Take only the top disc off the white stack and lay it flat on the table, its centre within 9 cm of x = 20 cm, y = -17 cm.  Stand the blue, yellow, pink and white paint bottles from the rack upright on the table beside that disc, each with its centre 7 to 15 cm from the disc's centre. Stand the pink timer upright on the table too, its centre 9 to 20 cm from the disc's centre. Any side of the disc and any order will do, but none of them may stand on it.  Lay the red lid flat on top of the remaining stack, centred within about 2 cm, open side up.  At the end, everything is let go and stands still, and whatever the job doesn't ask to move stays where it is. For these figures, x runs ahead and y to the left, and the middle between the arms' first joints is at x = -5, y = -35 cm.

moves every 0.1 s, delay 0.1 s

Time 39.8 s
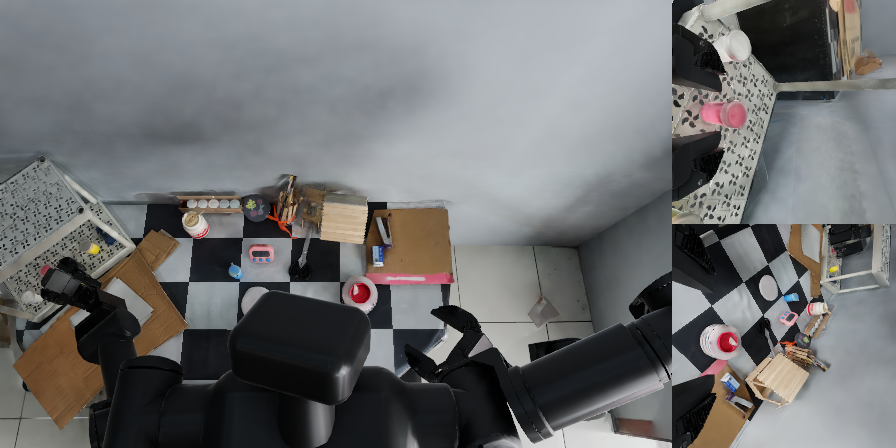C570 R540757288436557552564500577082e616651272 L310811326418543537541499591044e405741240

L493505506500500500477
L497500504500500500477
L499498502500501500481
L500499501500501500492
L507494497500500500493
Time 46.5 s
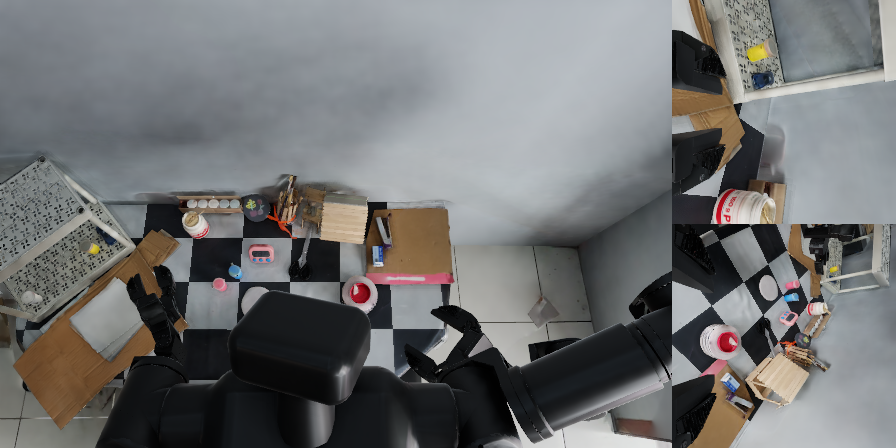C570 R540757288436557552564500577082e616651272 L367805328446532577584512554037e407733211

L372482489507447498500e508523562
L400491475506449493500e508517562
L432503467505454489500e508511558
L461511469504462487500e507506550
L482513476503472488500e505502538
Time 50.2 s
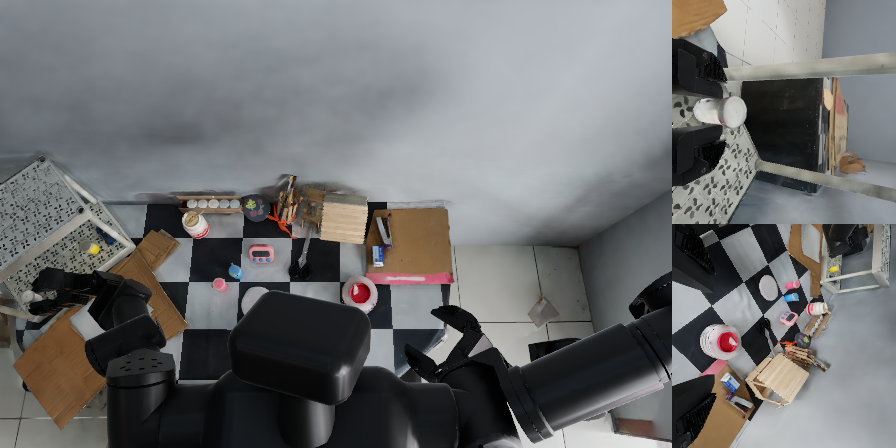C570 R540757288436557552564500577082e616651272 L299812310407536491490499600028e404733274

L520483501
L528480501e515528437
L529481500e511517452
L515489501
L505497501
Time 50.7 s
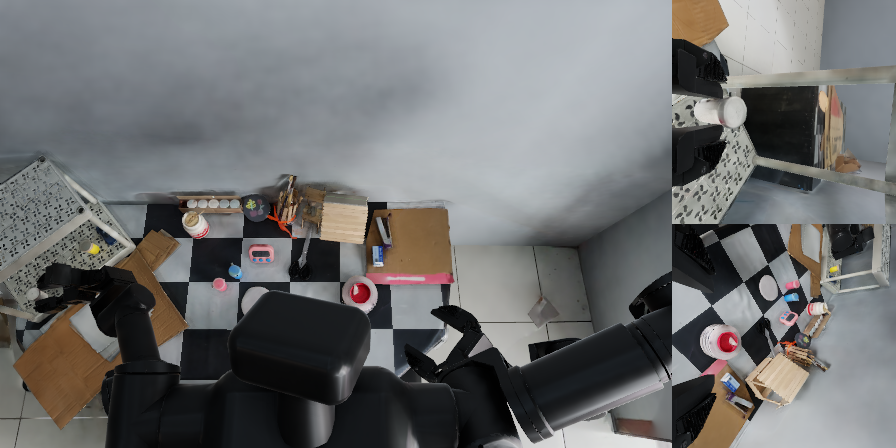C570 R540757288436557552564500577082e616651272 L307805310407535490489500599028e409742255

hold
hold
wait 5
L502499503500503502490e500501498
L508496509498510505490e501502487
L519494517497520509490e502503473
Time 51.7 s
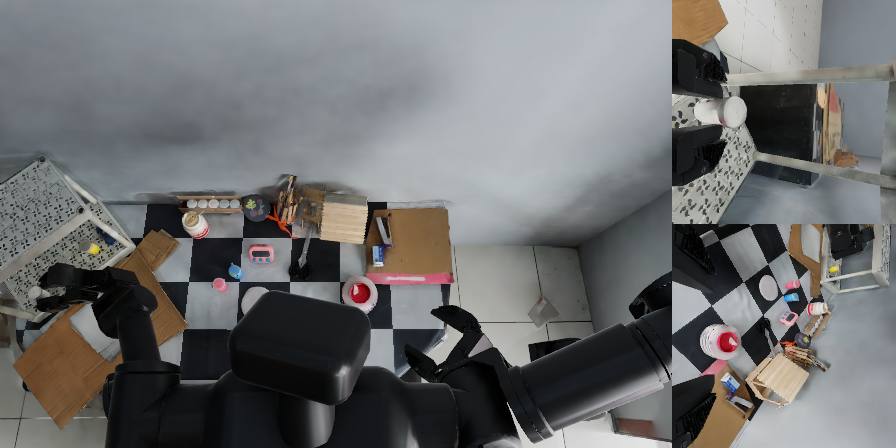C570 R540757288436557552564500577082e616651272 L309804312406534494494500600028e410742251

L538497523496529511490e502503459
L564505524494537510490e503501448
L592514520493543507490e503496440
L618522508494545503490e503490436
L639527491495545498490e504484436
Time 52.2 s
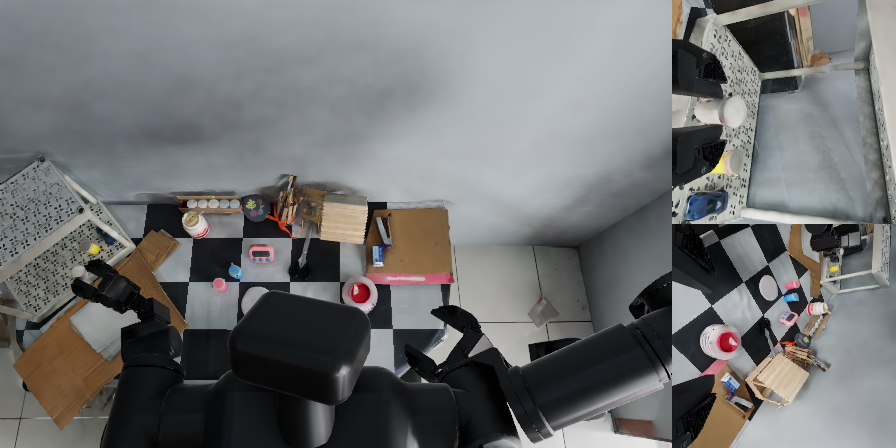C570 R540757288436557552564500577082e616651272 L339805326415521549552509585027e412742229

L647524473495543494490e503479439
L642517458495538491504e503475444
L623507452496530489500e502475454
L594499457498522490490e501479466
L556497471499513494490e500486480
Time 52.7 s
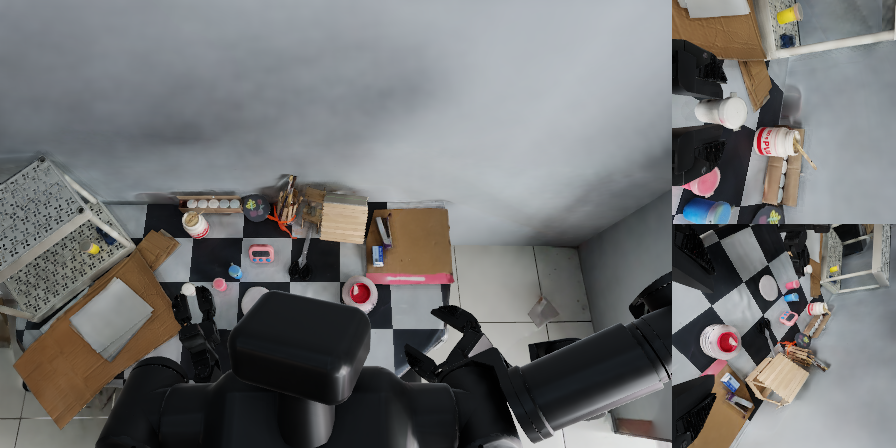C570 R540757288436557552564500577082e616651272 L408812314467532589594502535027e415732203

L521499487499505498490e500494492
L504498498
L500498501501500500504
hold
L499500501500500500490
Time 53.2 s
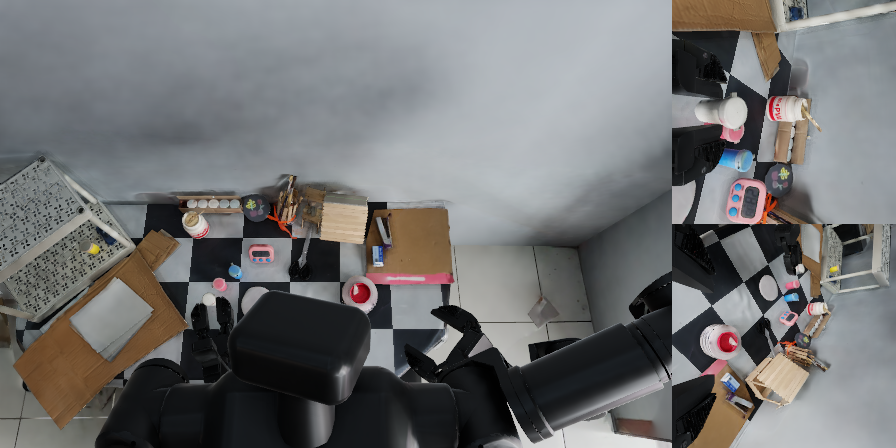C570 R540757288436557552564500577082e616651272 L418812309475534591596499527027e415729199

hold
L499499501
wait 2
L499510500
L499521499500500500504
L500526499500500500490
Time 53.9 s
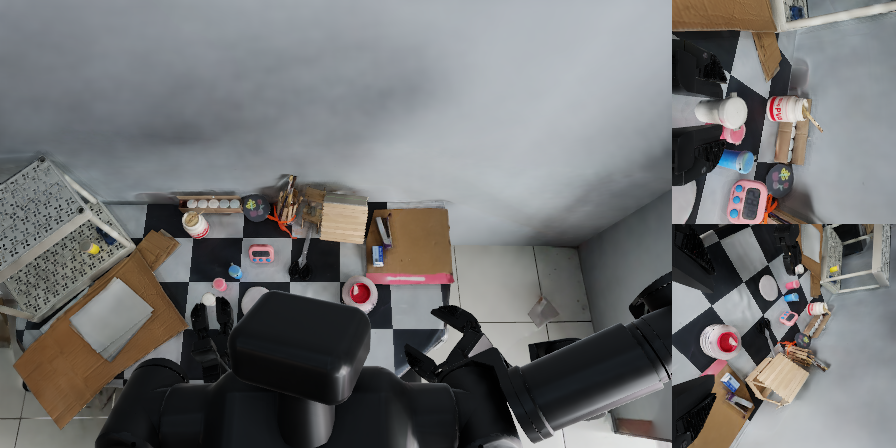C570 R540757288436557552564500577082e616651272 L417814309475534591596499527027e416730200

L502524500500500500493e504514519
L501514500500500500517e497508515
L502505501500501500517
L502502499499500500514
L501501499499500500506
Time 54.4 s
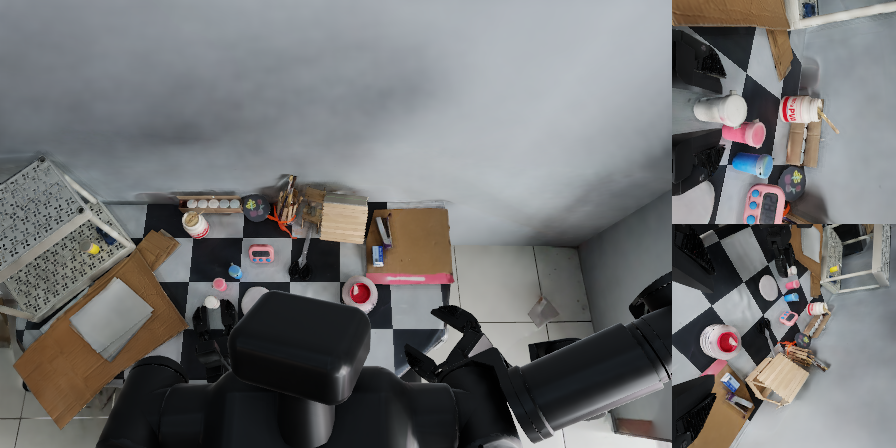C570 R540757288436557552564500577082e616651272 L417821309475533591596499527040e417734205

L503490491
L504479483e482484485
L507468473e477474476
L509460469
L509466471
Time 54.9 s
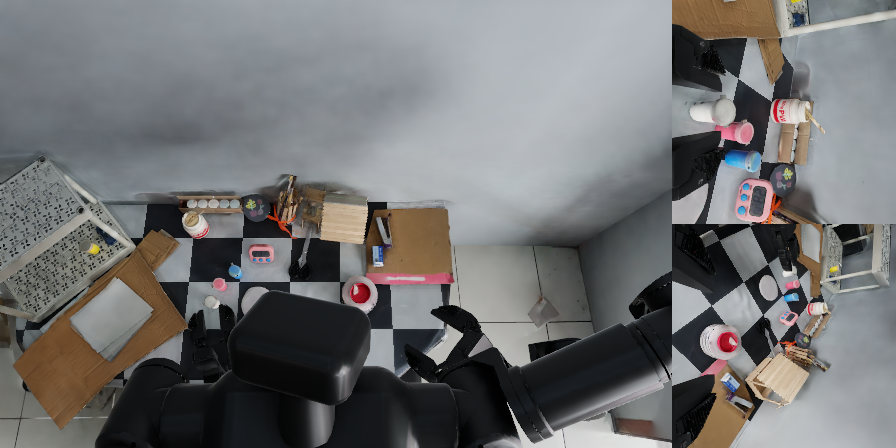C570 R540757288436557552564500577082e616651272 L419810303474533591596499528043e411728199

L505475478
L502487489
L501497496
hold
hold
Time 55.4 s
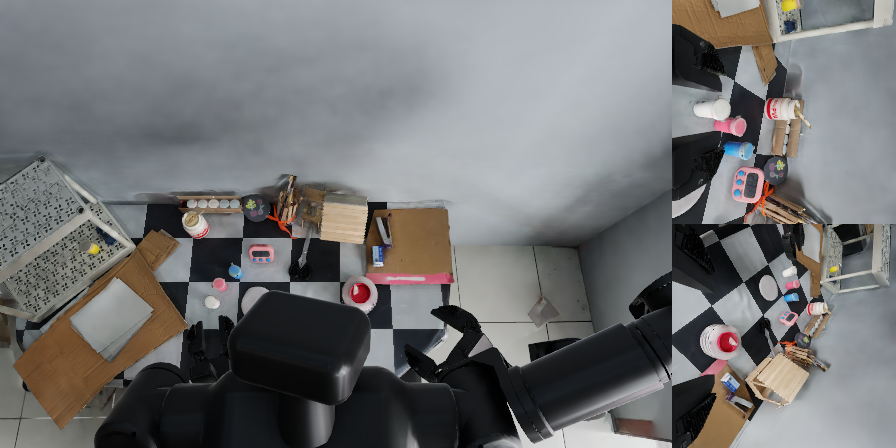C570 R540757288436557552564500577082e616651272 L421802296475534591596499527043e407720193

hold
L493502505500499502500e500502502
L475506520499498504500e500507507
L450511540498496507500e500512513
L425510556498492509500e499518520
L407505563497489508500e498521525
L396497562497487504500e498520528
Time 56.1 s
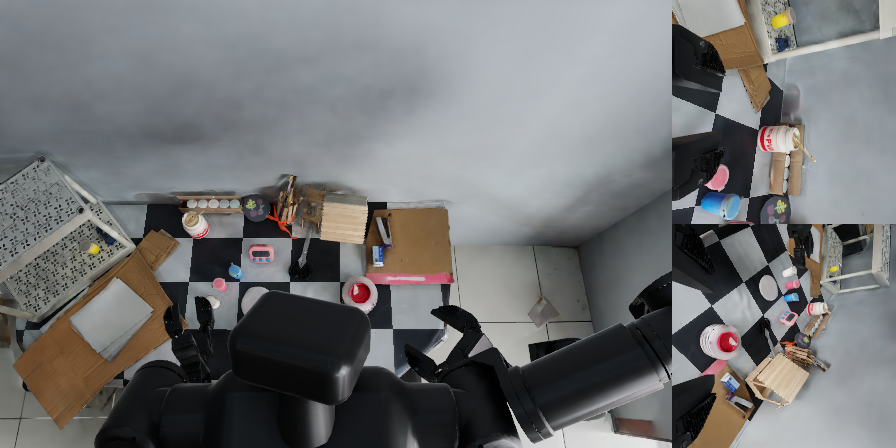C570 R540757288436557552564500577082e616651272 L398807311466536587594509533043e407725198

L392488555498486500500e498519530
L398482546500485496500e498517530
L410478535501486493500e498515528
L429478525502488492500e499512524
L447481515503491493500e499508518
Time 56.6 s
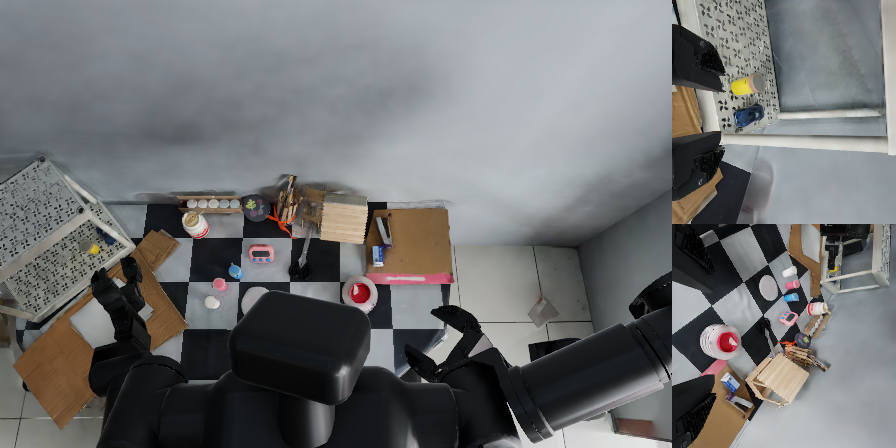C570 R540757288436557552564500577082e616651272 L350802332450541576585505553043e405733211

L470488508503495495500e500505511
L487496502501498497500e500502505
L497501500
hold
hold
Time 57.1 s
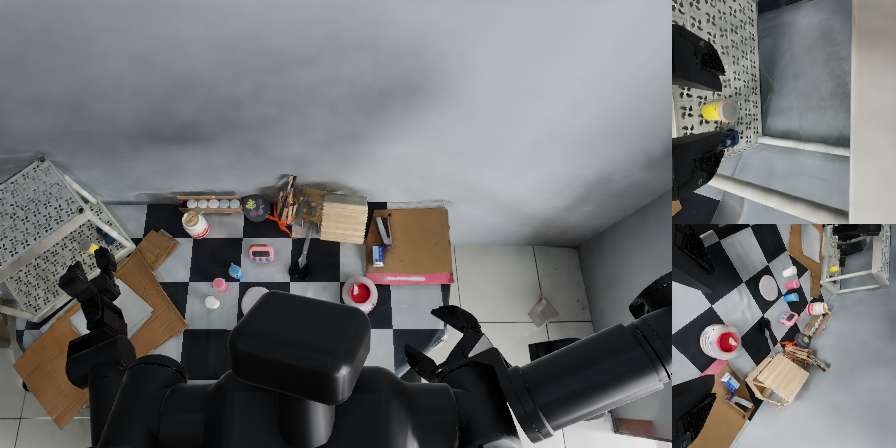C570 R540757288436557552564500577082e616651272 L339797335448542574581499558043e404735217

hold
L496506508
L491510516
L487514524
L485517527
L491511518
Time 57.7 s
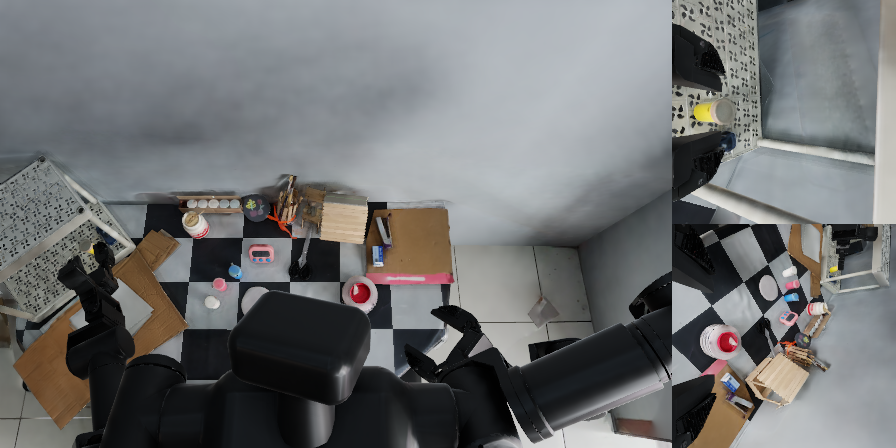C570 R540757288436557552564500577082e616651272 L334803341448543574581499558043e403737224

L495506513
L494507511
L496505508499500500481
L498500505500500500481
L500499502500500500485
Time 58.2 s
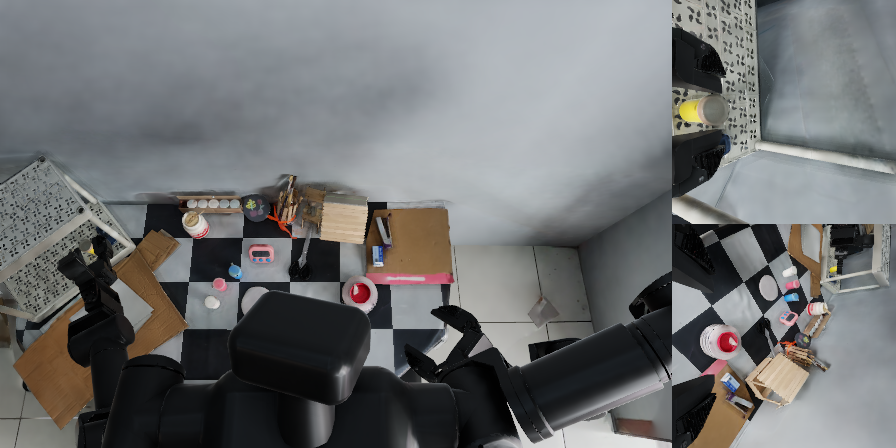C570 R540757288436557552564500577082e616651272 L331807346448543574581499558037e402738232

L500499501500500500490
L506491492500500500490
L511483484500500500490
L512482479
L511484479
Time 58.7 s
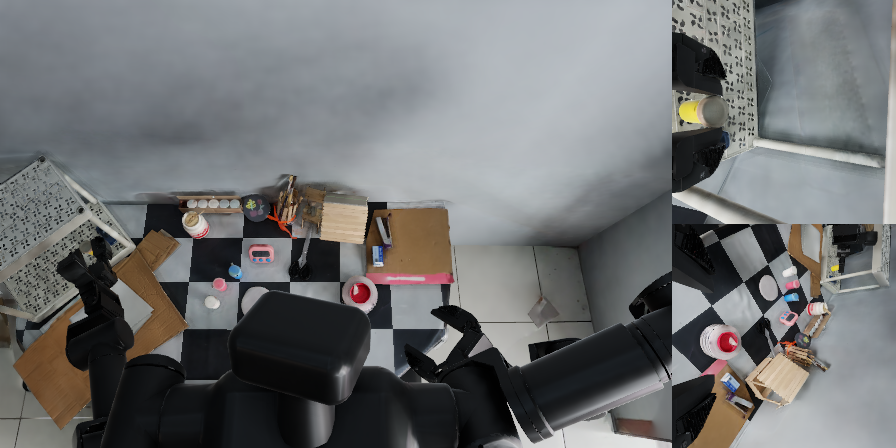C570 R540757288436557552564500577082e616651272 L334802343448543574581498559035e402738227

L506490488
L502497495
hold
hold
hold
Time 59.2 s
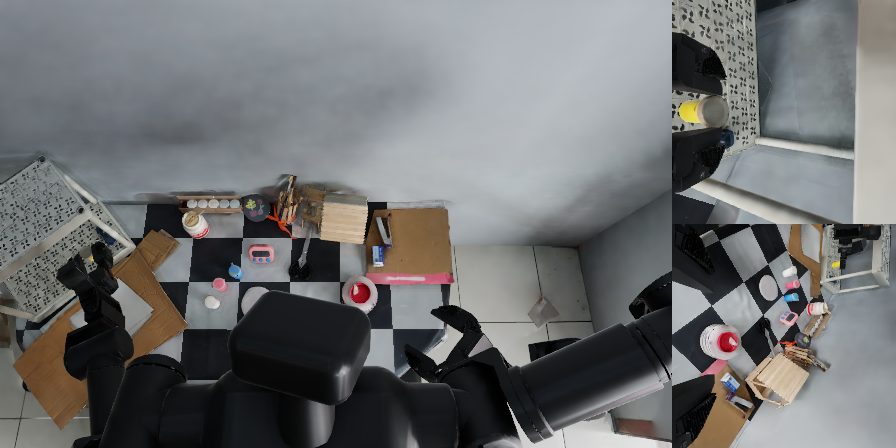C570 R540757288436557552564500577082e616651272 L336799339448543574581499558035e403736219

L506501497500503501490e501499495
L525506488500510503490e503495483
L551513475499518505490e505489467
L580520459498526505490e507481454
L602520443498532503490e509473447
L617517428497536500490e509466445
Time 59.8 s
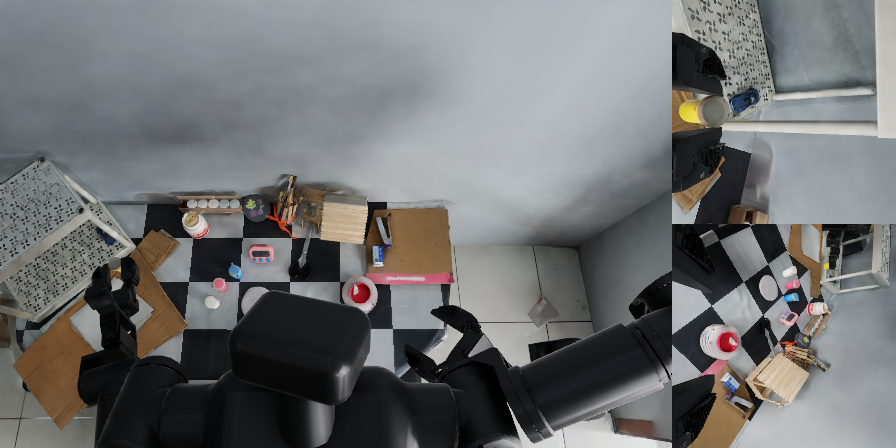C570 R540757288436557552564500577082e616651272 L361802330470540587595505531035e406730207

L621510418497535497490e509461448
L611499419497531496490e508461457
L590493430498525495490e507466467
L555493455499515496490e504478481
L522498480499506498490e502491492
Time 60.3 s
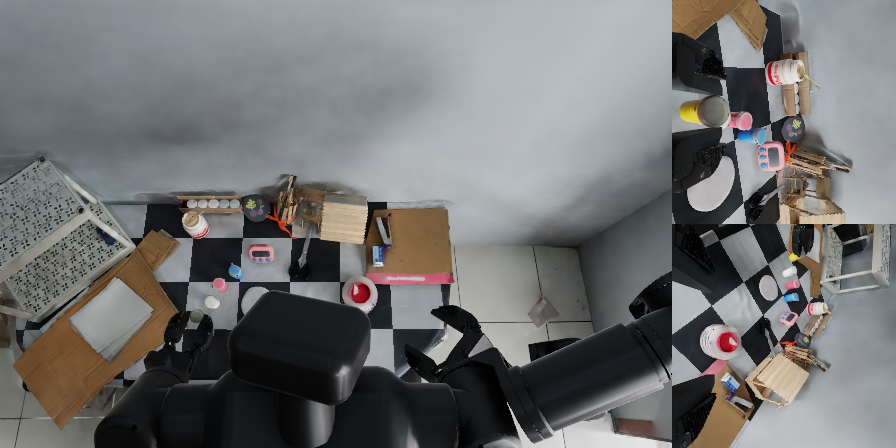C570 R540757288436557552564500577082e616651272 L415803297520542589598500478035e411714186

L505499496
hold
hold
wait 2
L501513503
L503527506500499501490
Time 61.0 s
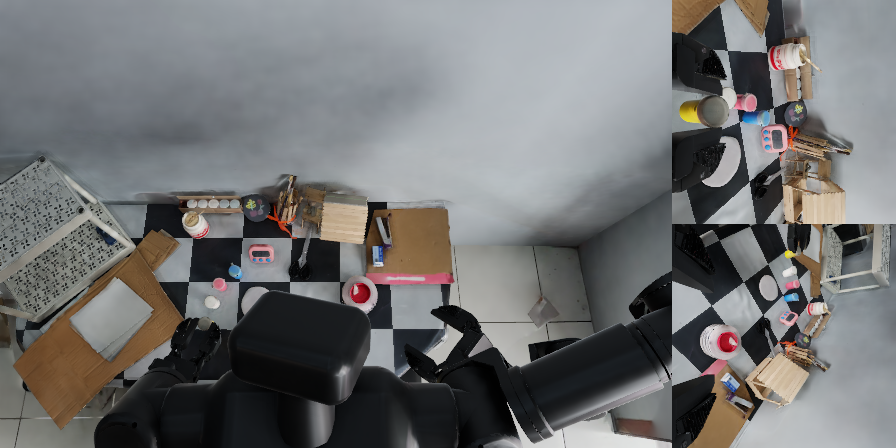C570 R540757288436557552564500577082e616651272 L418803295523542588597499475035e411713185

L504533506
L504530505e498522520
L502518503500500500514e492511515
L502507501500501500514
L501501500500500500512
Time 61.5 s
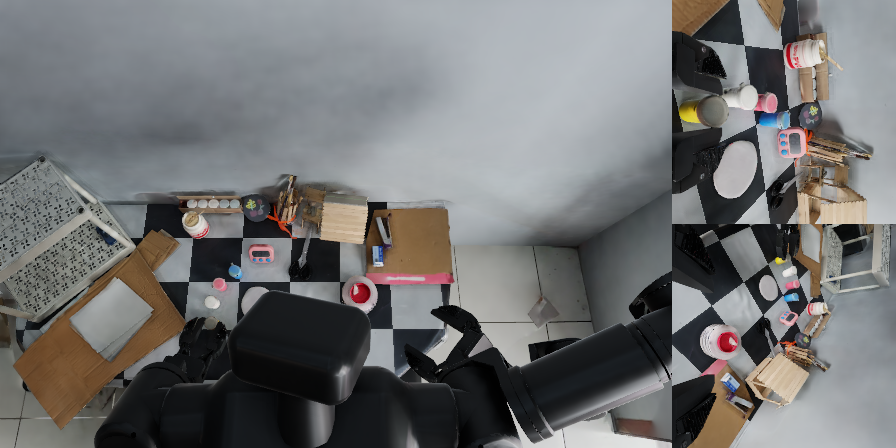C570 R540757288436557552564500577082e616651272 L419815297522542588597499476039e411721192

L500501499500500500505
L497493489
L494485478e488480488
L489477465499500500513e485468481
L488472458499501500513
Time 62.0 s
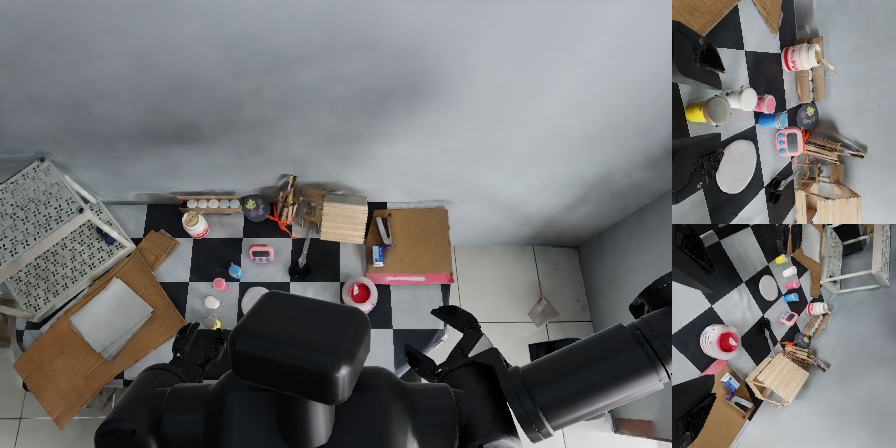C570 R540757288436557552564500577082e616651272 L418811291522541588597499476048e409717189

L489476462499500500510
L491482471499500501505
L496490486
L498497495
hold
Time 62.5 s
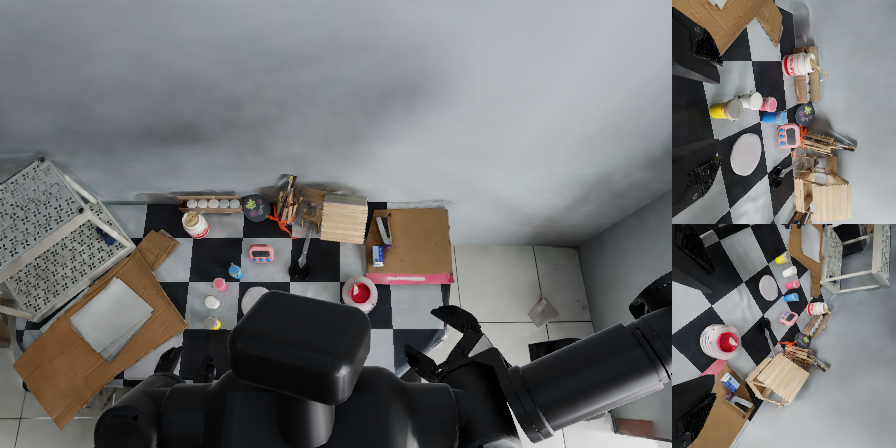C570 R540757288436557552564500577082e616651272 L414802278522543588597499476060e407704182

hold
hold
hold
hold
hold
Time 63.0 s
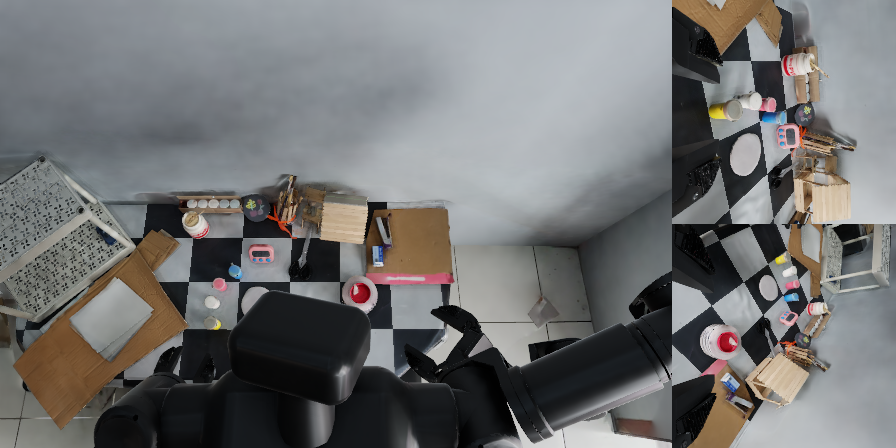C570 R540757288436557552564500577082e616651272 L414802278522543588597500476060e407704182

hold
hold
hold
hold
hold
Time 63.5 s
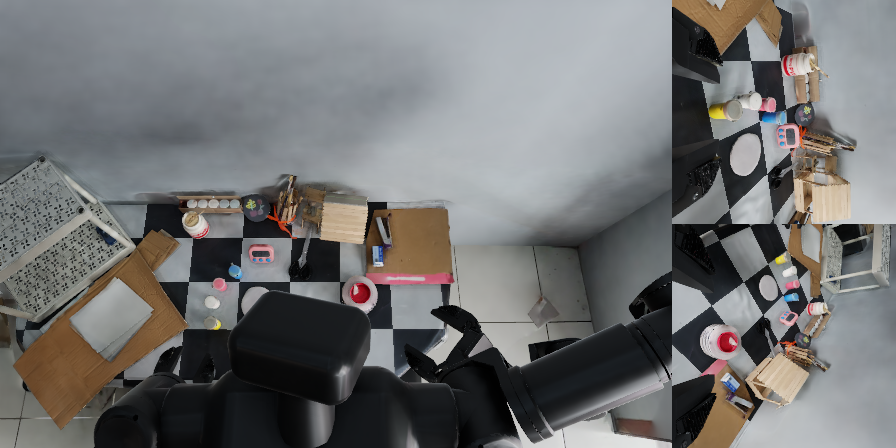C570 R540757288436557552564500577082e616651272 L414802278522543588597500476060e407704182

hold
hold
hold
hold
hold
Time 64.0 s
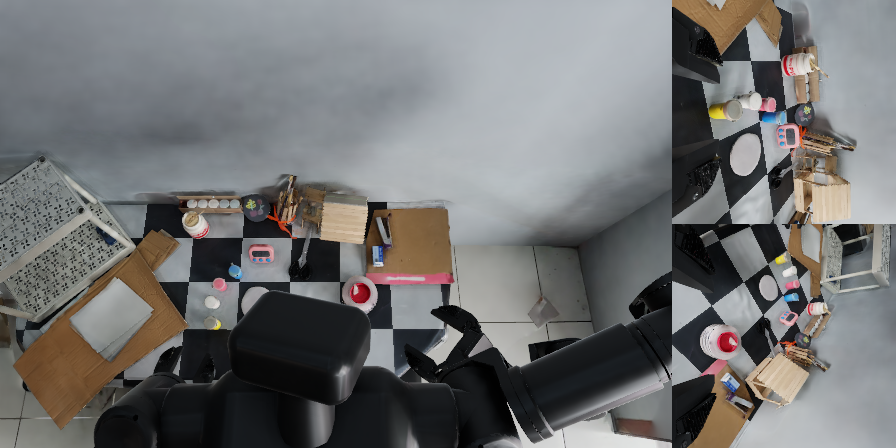C570 R540757288436557552564500577082e616651272 L414802278522543588597500476060e407704182

done
